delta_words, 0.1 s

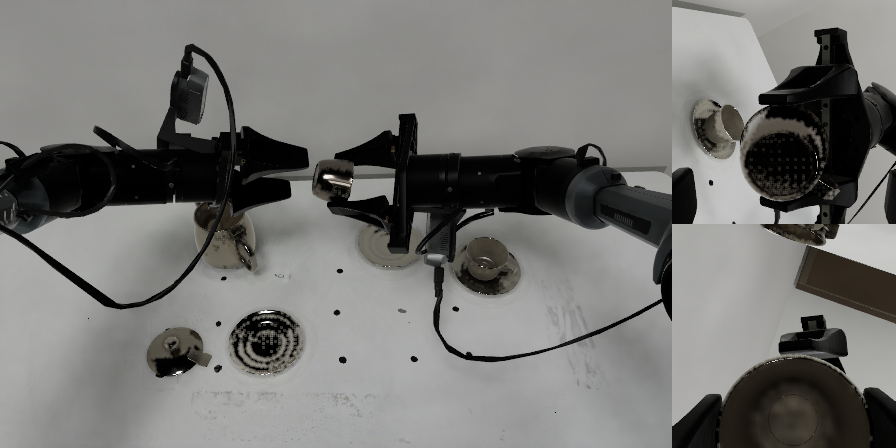R 0 436 478, -95 21 21, -12 36 -92, 56. L -63 413 470, 95 22 24, 30 -86 -40, 83. Camera 620, -1 72 69, 100 2 0

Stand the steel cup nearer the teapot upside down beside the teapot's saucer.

R right 3 up 7 away 1 tipaway 1 close 41 L left 1 down 3 near 1 tipnear 1 close 1
